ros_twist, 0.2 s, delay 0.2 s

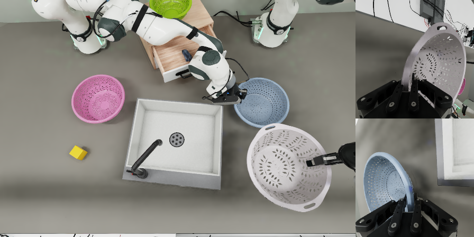R 402 294 47, 12 47 -87, -16 -86 -49, 25. L 741 478 247, 5 -46 -89, 8 -88 46, 15. Camera 843 23 1026, -34 -3 -94, 1 100 -4

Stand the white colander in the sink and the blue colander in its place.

right_twist: {linear: {x: -0.001, y: 0.000, z: 0.005}, angular: {x: -0.02, y: -0.02, z: 0.00}}
right_gripper: {position: 0.059}
left_twist: {linear: {x: -0.053, y: -0.107, z: -0.029}, angular: {x: -0.02, y: -0.01, z: 0.09}}
left_gripper: {position: 0.000}
